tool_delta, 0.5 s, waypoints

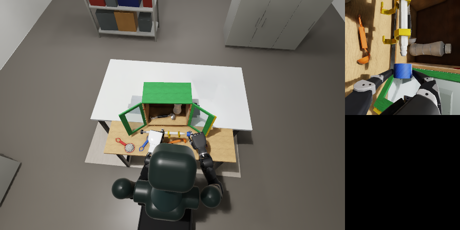R 137 1084 462, -35 59 73, -4 -79 61, 30, tips 21 68 204, 17 119 202, 3 69 135, -20 76 137, -43 84 138. L -35 1106 481, 45 55 70, 1 -79 61, 15, tips 7 93 183, 9 131 179, 20 97 133, 42 104 129, 65 111 125. Camera 1277, 2 87 49, 100 -2 0

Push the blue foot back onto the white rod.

R504502500499501500470t500500500i500500500 L500501500500501500485t500500500i500500500
